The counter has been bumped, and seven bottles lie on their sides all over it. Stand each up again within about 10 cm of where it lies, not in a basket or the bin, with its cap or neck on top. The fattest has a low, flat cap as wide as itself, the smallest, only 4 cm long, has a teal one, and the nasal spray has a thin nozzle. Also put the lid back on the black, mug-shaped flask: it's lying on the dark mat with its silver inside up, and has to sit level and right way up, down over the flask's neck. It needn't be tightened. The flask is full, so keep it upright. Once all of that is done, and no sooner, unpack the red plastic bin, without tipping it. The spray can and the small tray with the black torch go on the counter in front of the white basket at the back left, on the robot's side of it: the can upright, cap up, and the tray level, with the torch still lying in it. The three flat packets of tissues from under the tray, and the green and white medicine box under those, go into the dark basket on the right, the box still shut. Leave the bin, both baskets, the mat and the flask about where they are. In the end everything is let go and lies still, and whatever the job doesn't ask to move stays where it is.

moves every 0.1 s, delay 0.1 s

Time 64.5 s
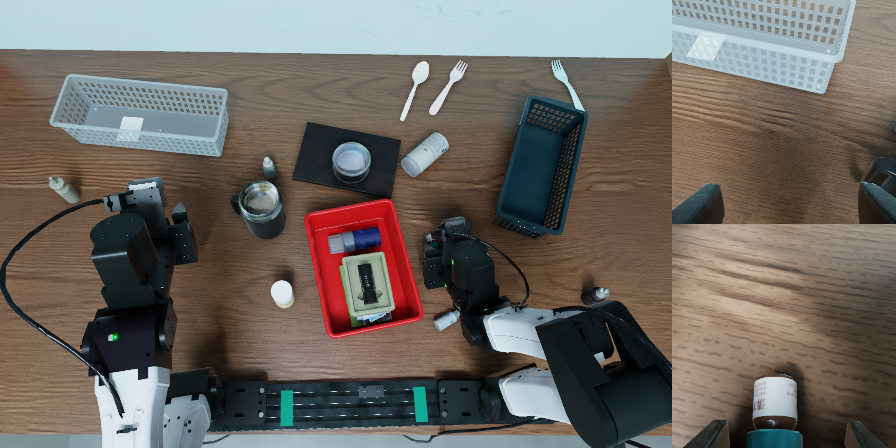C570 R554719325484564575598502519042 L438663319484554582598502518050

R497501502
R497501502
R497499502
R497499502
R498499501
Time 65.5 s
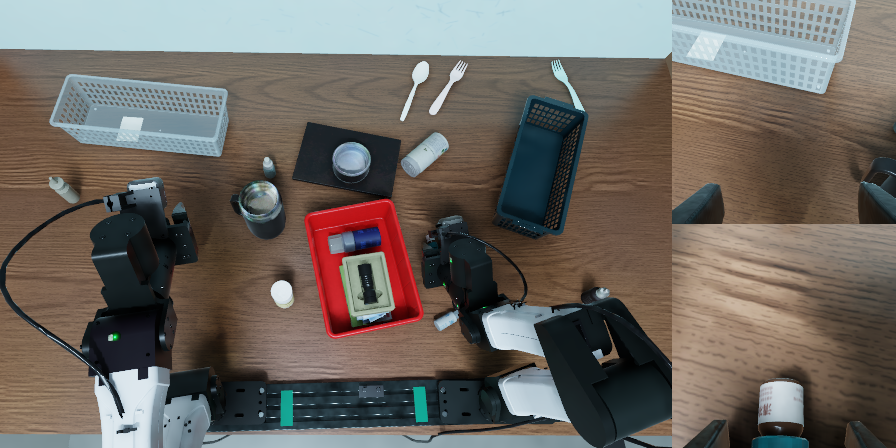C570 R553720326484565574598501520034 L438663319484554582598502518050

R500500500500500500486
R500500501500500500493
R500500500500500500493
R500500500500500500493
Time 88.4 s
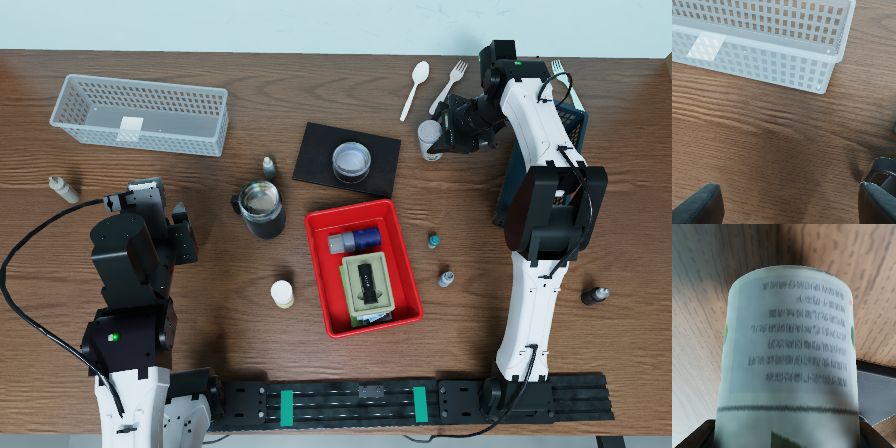C570 R551704375447584508498508400046 L438663319484554583598502518050

R489491500493506524500
R491504498495503517490
R492515495496501512490
R493515494498499508504
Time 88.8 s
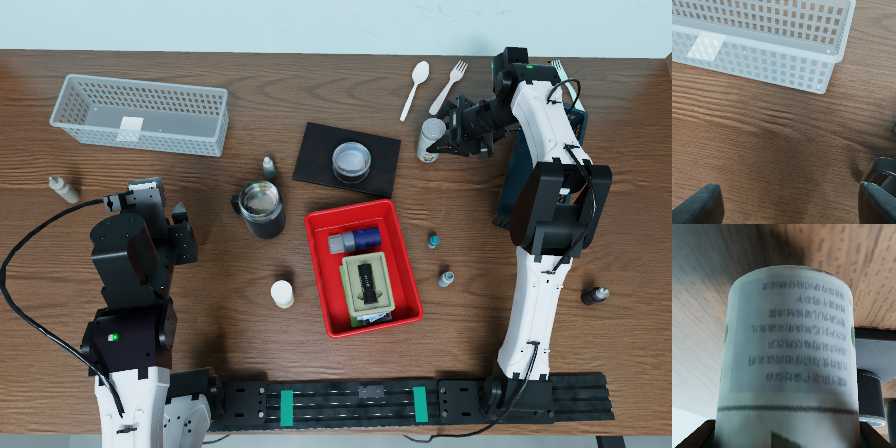C570 R551705376434575507490501400046 L438663319484554583598502518050

R493512493499498506500
R493505495499498506490
R493501495499498506490
R493500495500498506504
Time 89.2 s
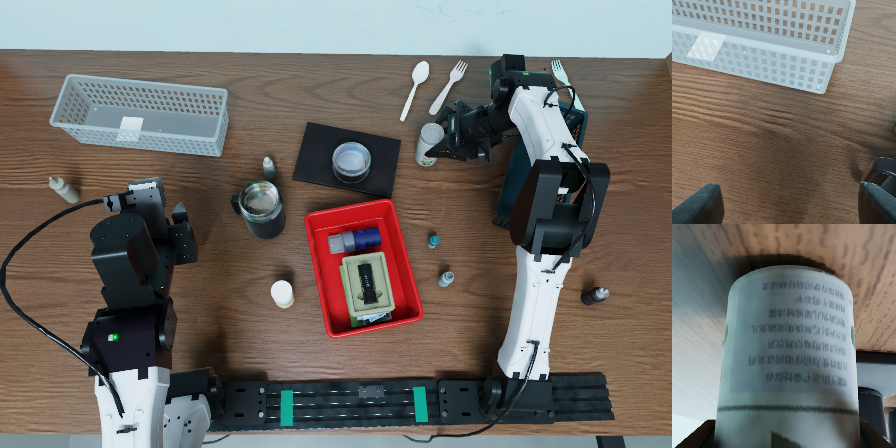C570 R551708376434575506490500400046 L438663319484554583598502518050

R493500496500498506500
R493500495499498506490
R494500495499498505490
R495500496499499504504
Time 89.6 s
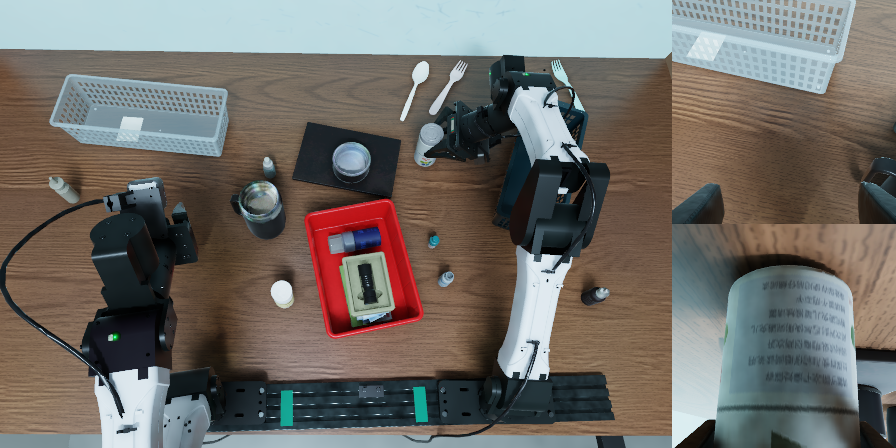C570 R550708375432573506491500400046 L438663319484554583598502518050

R497500497500499503500
R498499499500500502490
hold
R500499501500500500504
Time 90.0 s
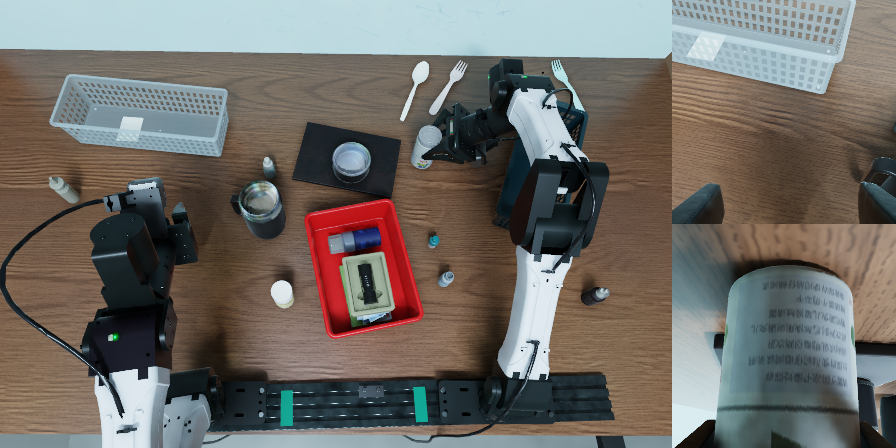C570 R549709374430571505492499400046 L438663319484554583598502518050

hold
R500499501501500500540
R501499501501500500540
R501499501500500499528
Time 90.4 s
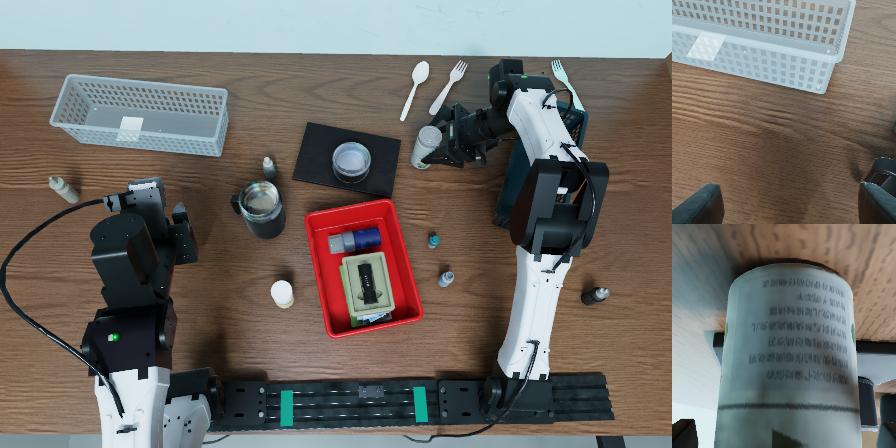C570 R549708374429571505492499400085 L438663319484554583598502518050

R501500500500500499507
hold
hold
hold
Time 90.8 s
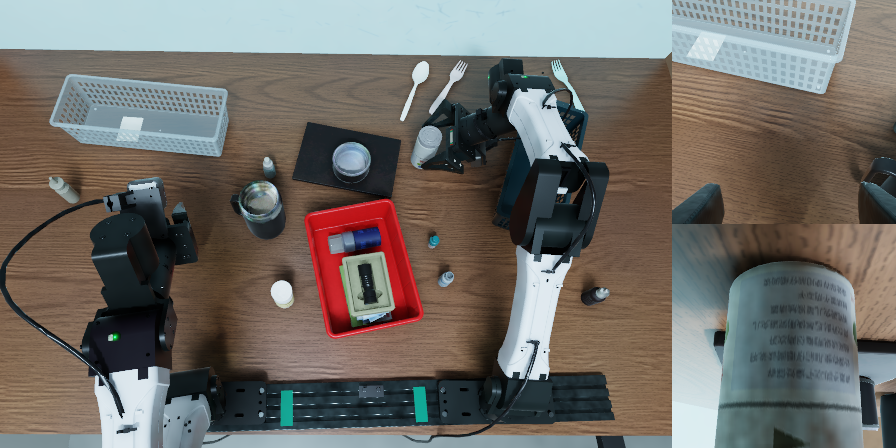C570 R549708374429571505492499400092 L438663319484554583598502518050

hold
R504476502504499498500
R507452504508497498500
R509447506511495494500
R510451507515493491500
R497467502518486485500
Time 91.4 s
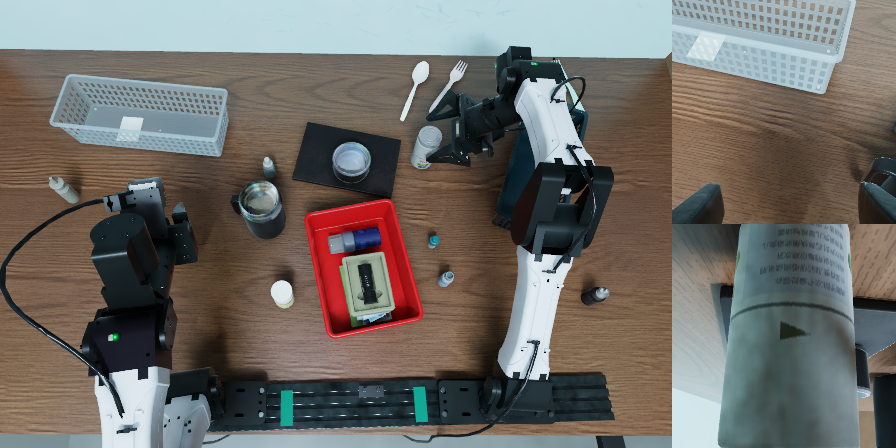C570 R550700374430572504495501400092 L438663319484554583598502518050

R484476499521479482500
R478482494523474479500
R474484490523470479500
R479482485522468478500
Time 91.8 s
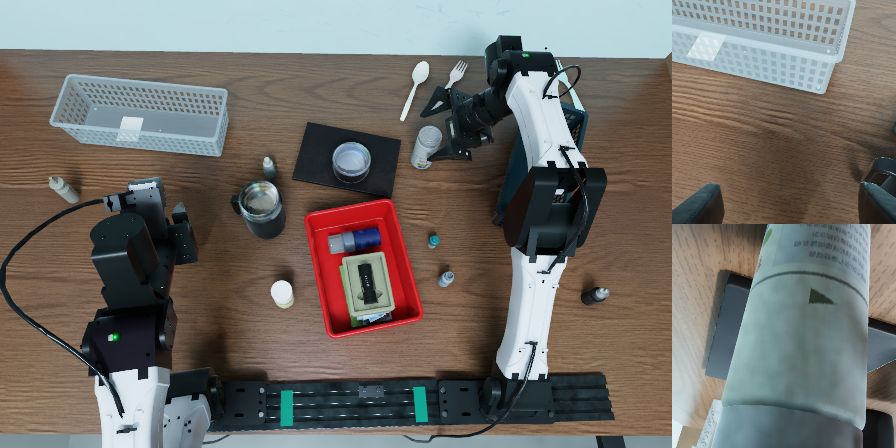C570 R547699373441581502515514402092 L438663319484554583598502518050

R485483484522467477500
R488484478521463476500
R488482472520459474500
R483478477524455474500
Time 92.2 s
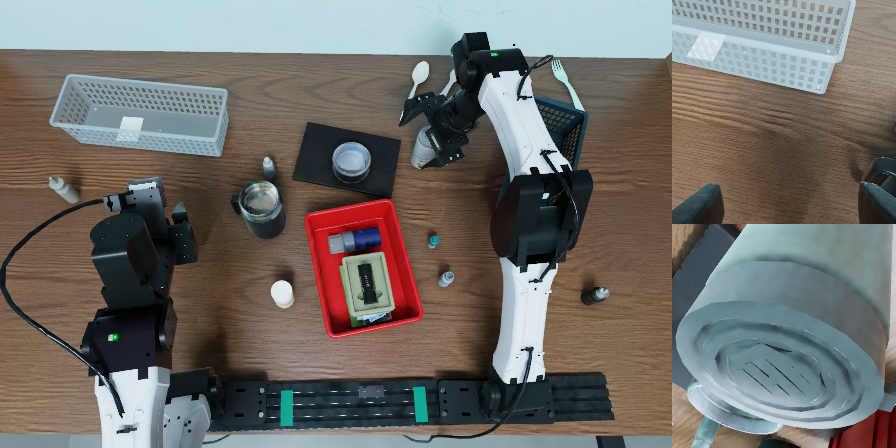C570 R540698367457590499551523417092 L438663319484554583598502518050

R480475484527453474500
R473473495531452475500
R468471502533452476500
R465472502531454476500
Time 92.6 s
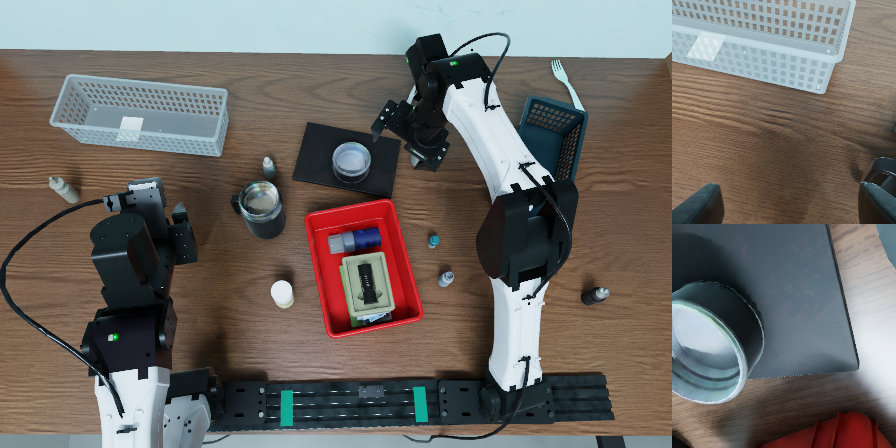C570 R531694363476597508587525458092 L438663319484554583598502518050

R465472499530455475500
R471476495526461476500
R477480492522466477500
R485485491516476483500
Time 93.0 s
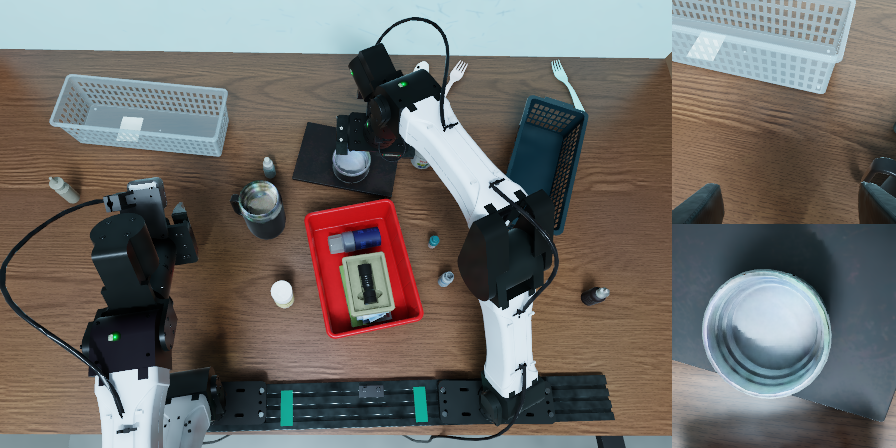C570 R517692363488596526599511507092 L438663319484554583598502518050

R490489493513483487500
R498499496507493494500
R502506500503500499500
R503500500502502501500
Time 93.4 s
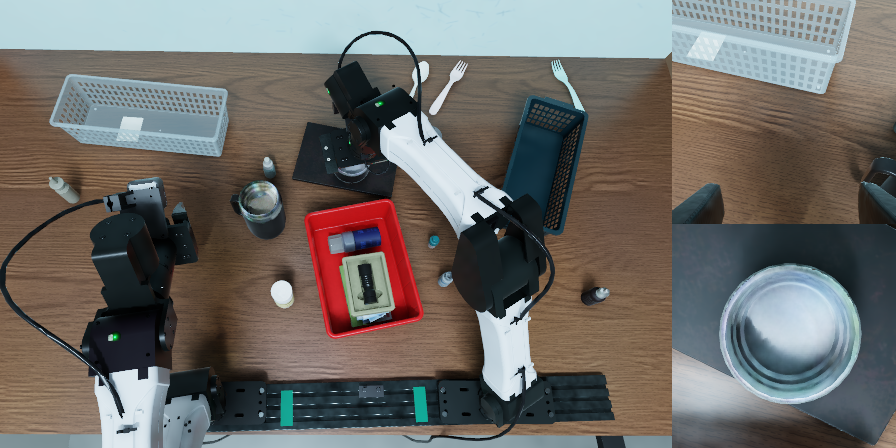C570 R513696361493595531597499524092 L438663319484554583598502518050

R502494500502502501500
R501492499502502501500
R501492499502502501500
R501492499502502501500
R501492499502502501500
R500491500502502501500
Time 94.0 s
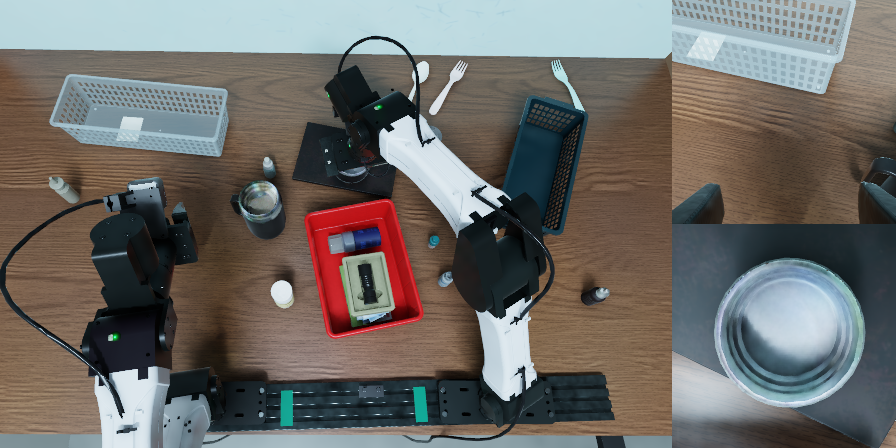C570 R514697361493595531597499524092 L438663319484554583598502518050

R500490500503501501500
R500490501503501501500
R500491500
R500496500
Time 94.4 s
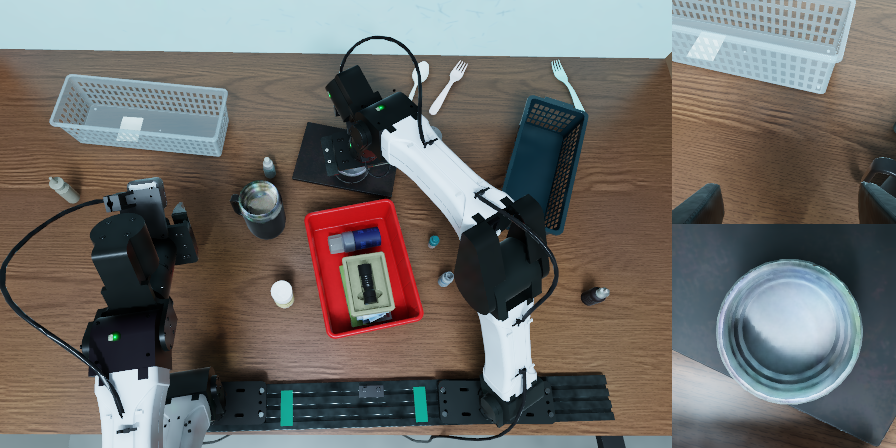C570 R514695360492594532597500523092 L438663319484554583598502518050

R501500501
hold
hold
hold
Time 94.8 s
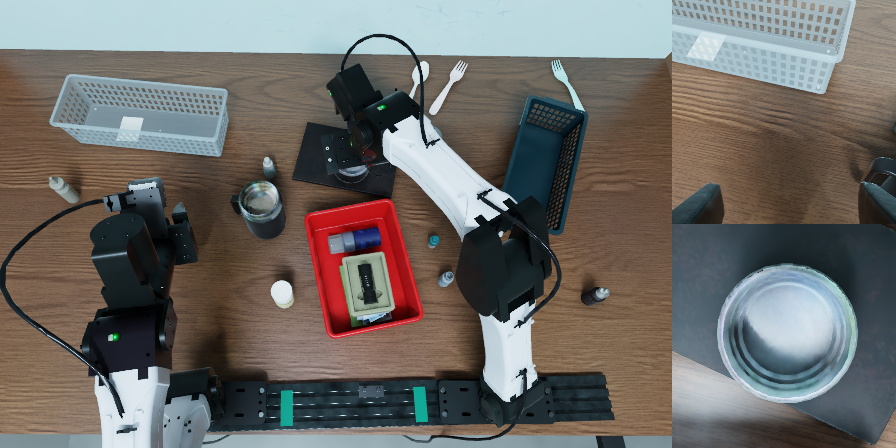C570 R514694361493594533597500522092 L438663319484554583598502518050

R501526507498500499500
R502551515497500498500
R502564515495500497500
R505575512492500495500
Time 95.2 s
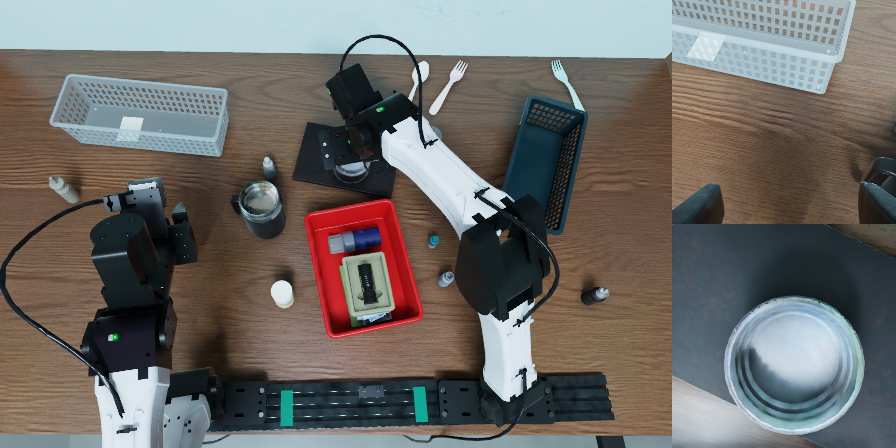C570 R512697365490592538598501522092 L438663319484554583598502518050

R506567507492500495500
R504553506494499497500
R500533503497498498500
R498520501498498499500
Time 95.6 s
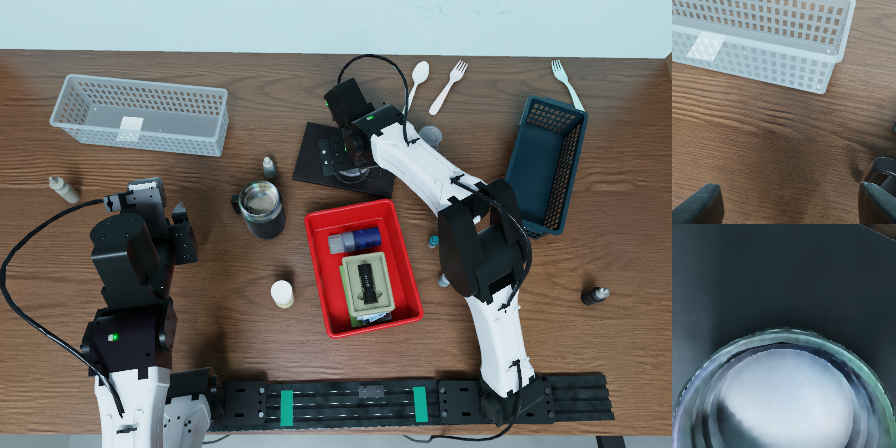C570 R512711369492593535598500521092 L438663319484554583598502518050

R499518499497498498500
R500518497496498498500
R500519498496498498500
R500518498496498498500
R500518498497498498500
R500518498497498498500
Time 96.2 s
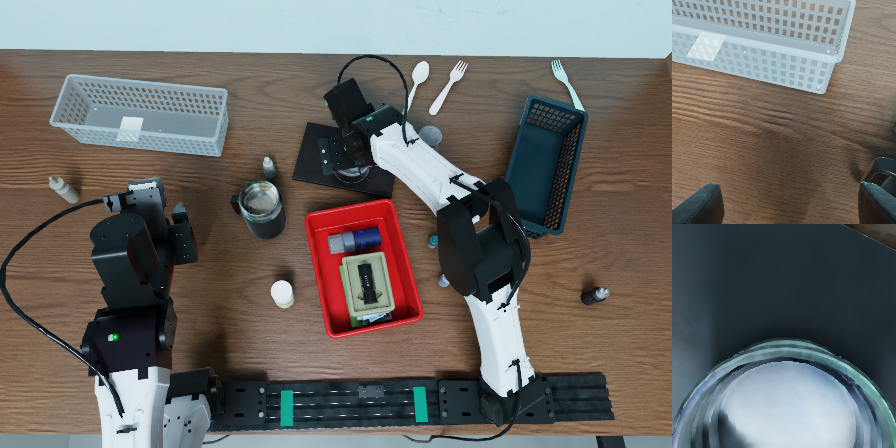C570 R512711369492593536598501521092 L438663319484554583598502518050

R500517498497498498500
R500513498497498499500
R499506500
R498499501
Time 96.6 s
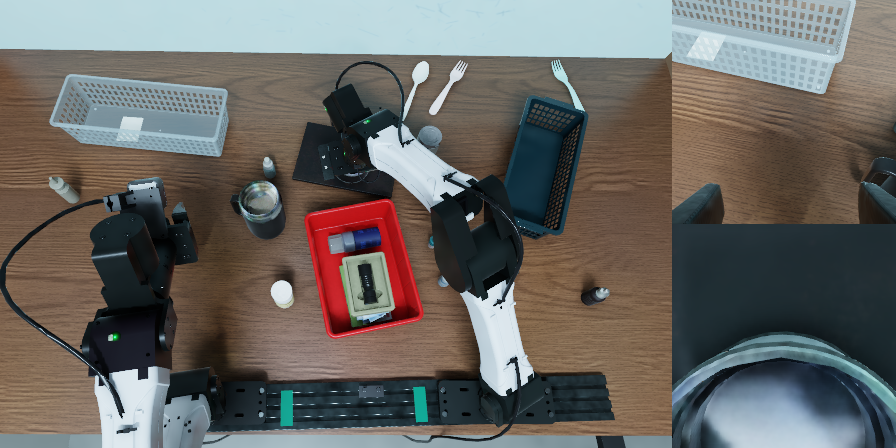C570 R512716368494594533598499522092 L438663319484554583598502518050

R498497501
R498497501
R498497501
R498497501
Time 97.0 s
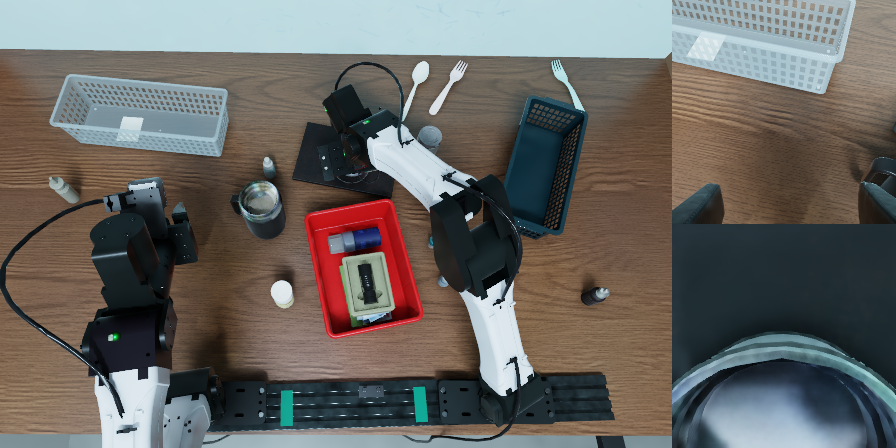C570 R512716368494594533597499523092 L438663319484554583598502518050

R499498501
hold
hold
hold
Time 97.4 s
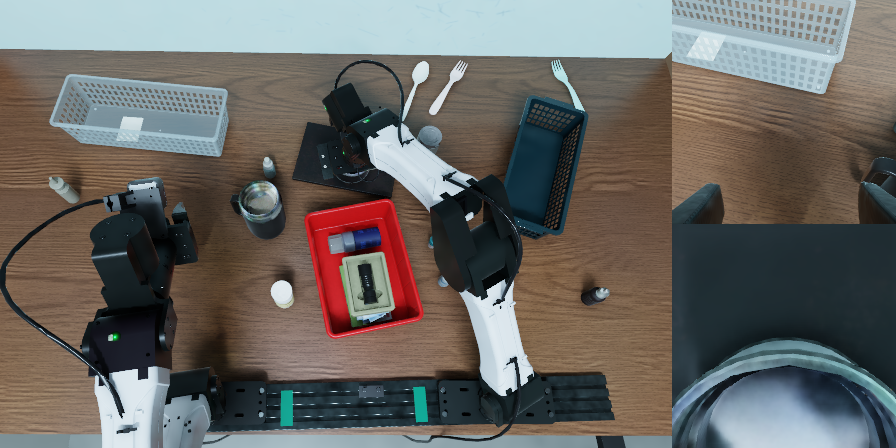C570 R512715369493594533597499523092 L438663319484554583598502518050

hold
R501500500500501500479 L517499500503507487540
R501500500500501500479 L534498500506514475540
R498477497500503504490 L552496497508523463521
R495453494499505508492 L563496493507528457500
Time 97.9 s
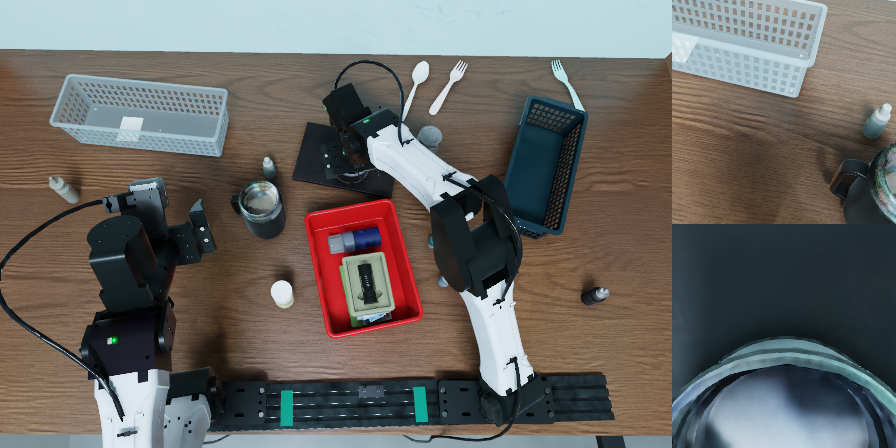C570 R512715368493594532597499523079 L442662319495551586599490512090

R490434482494511519492 L572495487505535451500
R483417474492517530492 L576493481503539447500
R482408454483525540490 L571496476497541447500
R482409437474531547490 L566500473490542448500
